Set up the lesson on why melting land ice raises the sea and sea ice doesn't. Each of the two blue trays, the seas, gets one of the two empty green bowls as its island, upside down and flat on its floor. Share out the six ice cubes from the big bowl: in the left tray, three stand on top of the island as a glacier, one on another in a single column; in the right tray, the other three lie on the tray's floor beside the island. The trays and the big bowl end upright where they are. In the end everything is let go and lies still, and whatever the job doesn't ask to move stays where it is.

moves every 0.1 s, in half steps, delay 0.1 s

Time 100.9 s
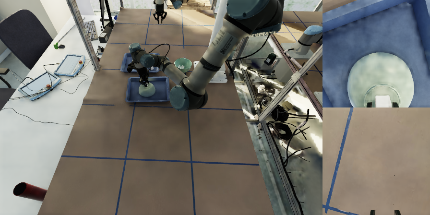C553 R500707658500600500598500520030 L471730473516598494532500595031

L494464502
L490454503
L488448503
L488446503
L490458503
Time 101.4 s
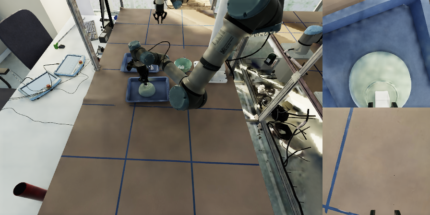C553 R500707658500600500598500520030 L471726473517598494532500595030

L492468502
L494480502
L496486500
L496490500
L496492500
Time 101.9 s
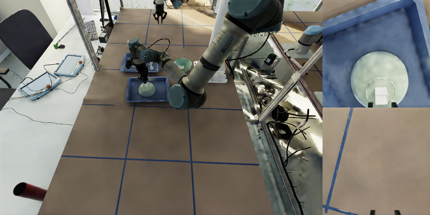C553 R500707658500600500598500520030 L470722473517598494532500595030

L496494500
L496496500
hold
hold
hold
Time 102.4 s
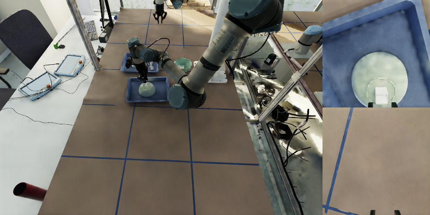C553 R500707658500600500598500520030 L470721473516598494532500595030

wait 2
L528508534502502498500
L599520616505506492500
L704530724511512485500
L695526710511512485500
L659518667507510490500
L727510706511512483500
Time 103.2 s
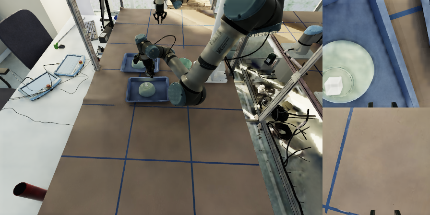C553 R500707658500600500598500520030 L485724492520598497535496593030

L682506657509510487500
L770494714513514479500
L719492665511510483500
L668492622507508488500
L698482632509508483500
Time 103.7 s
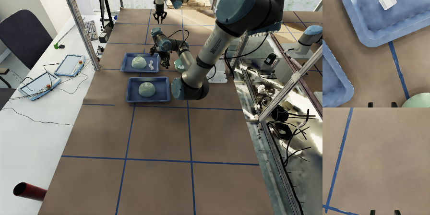C553 R500707658500600500598500520030 L516724519528596501540488591030

L688478617509508485500
L654480595507506488500
L610484563505504492500
L564490536504502494500
L533496518
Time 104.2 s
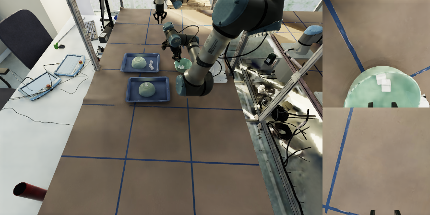C553 R500707658500600500598500520030 L538722534534594503542482589030

L519498509
L510498505
L506500502
hold
hold
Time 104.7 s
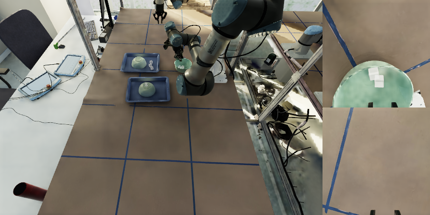C553 R500707658500600500598500520030 L543721536536593504542480589030

hold
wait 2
L502512498500500500505
L506524500500498500505
L510534499502498500505
L514544499502498500505
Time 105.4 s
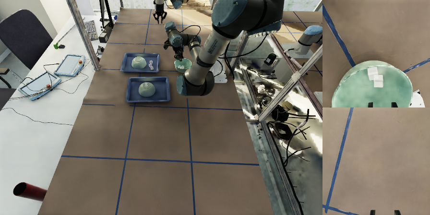C553 R500707658500600500598500520030 L543722536536593505542480589031

L514544499
L514546499502498498500
L514546501
L516548501502498498500
L516548501502496498500
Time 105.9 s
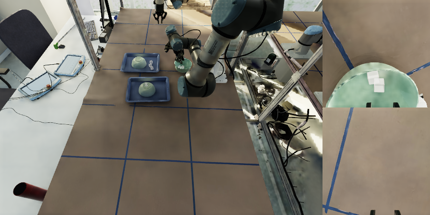C553 R500707658500600500598500520030 L545727536536593506541478589035

L516546501
L516546501
L516546501
L518548501
L518548501
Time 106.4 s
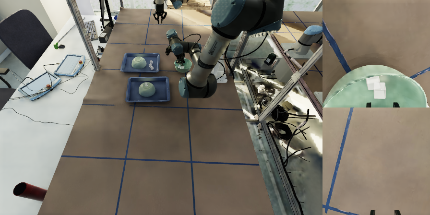C553 R500707658500600500598500520030 L547735537537593508540477589035

L516544501
L514538501
L512534501
L510530499
L510526499
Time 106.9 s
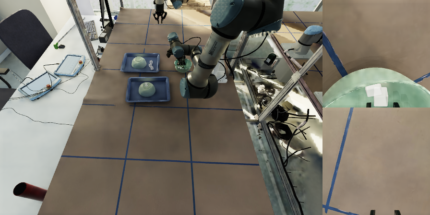C553 R500707658500600500598500520030 L550740537537593508539477589035

L508524500
L506520500
L504516500
L498512500502500504493
L494508502504498506493
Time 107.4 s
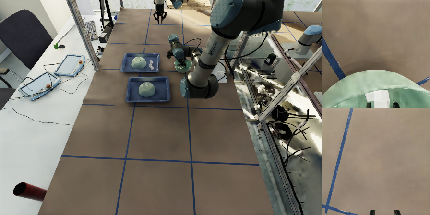C553 R500707658500600500598500520030 L551743537537593508539477589035

L488506505505498510493
L486504505505496512490
L488502505505498510500
L492502504502498508500
L496502502502498504472
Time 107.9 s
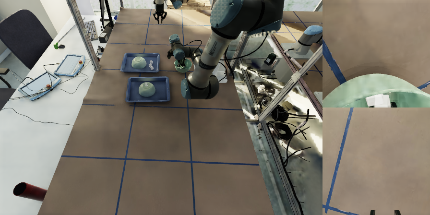C553 R500707658500600500598500520030 L549744538533594510539477589027

L498502502500500502473
L500502500500500502475
L500502500500500500475
L496490498500500500478
L494478496500500500478
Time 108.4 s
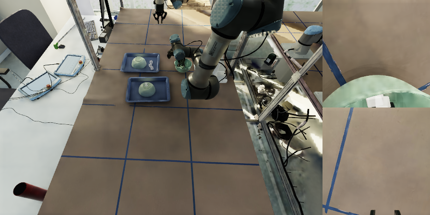C553 R500707658500600500598500520030 L549744538531594511540477589022

L490468495500500500478
L486460493
L482456493
L482454493
L482452493
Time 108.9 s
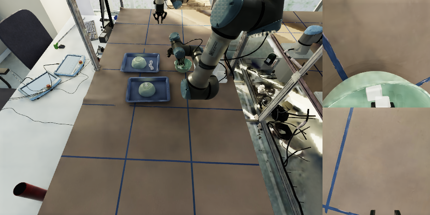C553 R500707658500600500598500520030 L548740538531594511540477589022

L482452493
L482450493
L482450493
L482450495
L480450495
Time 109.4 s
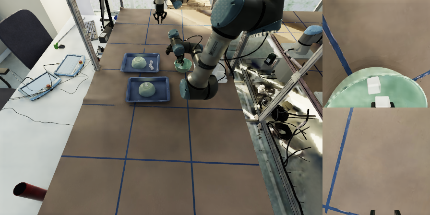C553 R500707658500600500598500520030 L546733537531594511540477589022

L480450495
L480448495
L482448495
L482448495
L486460497
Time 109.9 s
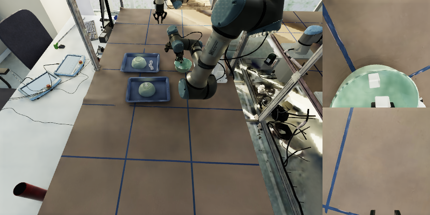C553 R500707658500600500598500520030 L543726536531594511540477589022

L488472499
L492482500
L494490500
L496492502
L496494502
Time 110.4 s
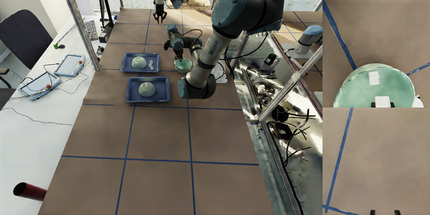C553 R500707658500600500598500520030 L542722535531594511540477589022

L496496502
hold
hold
hold
hold
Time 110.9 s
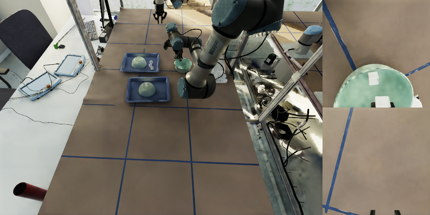C553 R500707658500600500598500520030 L541722536531594511540477589022

hold
L464506476496500502490
L373516416489498509490
L253516325477496513490
L269516334479496511490
L317510365483496509490
L268494306479492509490
L322492347482494507490
